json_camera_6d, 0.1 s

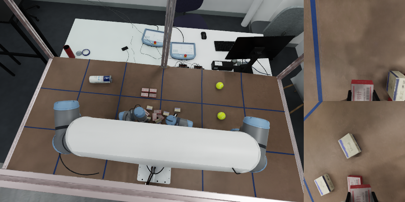R 179 174 1579, 14 12 98, -54 84 -3, 39. L -51 214 1566, 13 44 89, 10 -90 43, 38. Camera 1573, 1 -43 -90
{"right": {"position": [0.179, 0.174, 1.579], "rotation": [0.831, 0.526, -0.182, -0.539, 0.841, -0.031], "gripper": 0.039}, "left": {"position": [-0.051, 0.214, 1.566], "rotation": [-0.986, -0.034, 0.165, 0.104, -0.896, 0.432], "gripper": 0.038}}

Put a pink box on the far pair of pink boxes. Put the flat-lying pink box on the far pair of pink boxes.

{"right": {"position": [0.177, 0.173, 1.576], "rotation": [0.831, 0.526, -0.179, -0.540, 0.841, -0.032], "gripper": 0.000}, "left": {"position": [-0.051, 0.212, 1.564], "rotation": [-0.985, -0.033, 0.169, 0.104, -0.896, 0.431], "gripper": 0.000}}
